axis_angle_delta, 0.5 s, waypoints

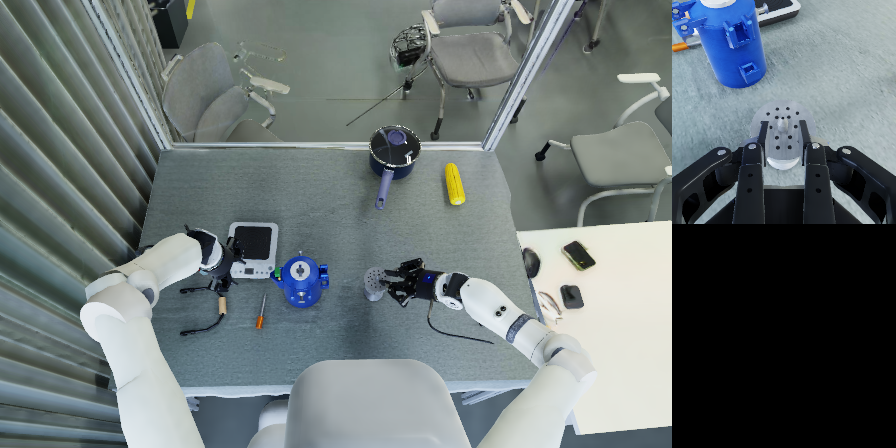R 459 -147 140, 40 69 -61, 87 -50 0, 29. L 481 246 149, 14 -20 -97, -92 34 -20, 55. Camera 45 15 1211, 48 -3 -88, -3 -100 1

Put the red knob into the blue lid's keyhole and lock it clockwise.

right position: 0.0 0.0 0.0; gripper: 2.9
left position: 1.3 7.5 -4.7; rotation: 0.60 -0.46 -0.65 34.3; gripper: 5.6
